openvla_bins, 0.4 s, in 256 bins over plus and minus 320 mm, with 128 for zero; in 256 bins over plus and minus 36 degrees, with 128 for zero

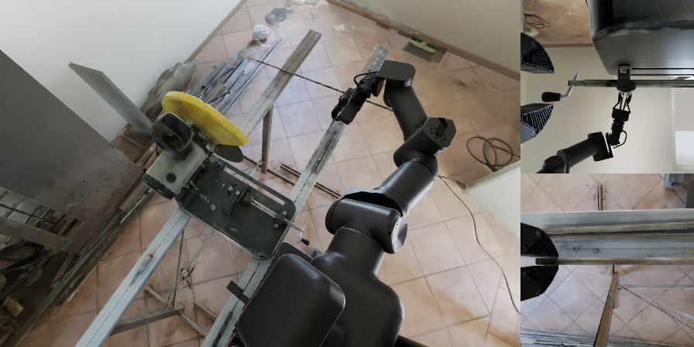R 319 -239 1145, -18 25 95, -84 -54 -2, 8. L 103 269 883, 52 -76 40, 5 -44 -90, 36. Camera 1025, 0 -36 -93

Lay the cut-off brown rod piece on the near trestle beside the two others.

131 129 128 126 129 126 0 128 128 128 128 128 128 88
